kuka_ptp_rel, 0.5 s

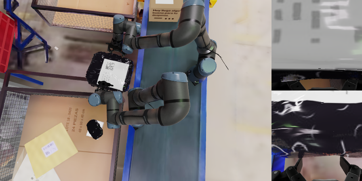R joints -48 -125 -89 -56 124 -89, 488 153 470, -37 42 -83, 76 65 -1, 88. L joints -33 -65 -149 -62 71 107, 305 368 467, 22 -26 -94, -75 -66 1, 87. Camera 14 310 1662, 14 -10 -99, -59 -81 0

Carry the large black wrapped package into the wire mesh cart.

R: PTP_REL {A1 1.45, A2 -2.36, A3 3.76, A4 -1.31, A5 0.69, A6 0.55}
L: PTP_REL {A1 3.87, A2 -2.13, A3 0.86, A4 0.23, A5 -0.07, A6 2.97}
L: GRIP(87.3)
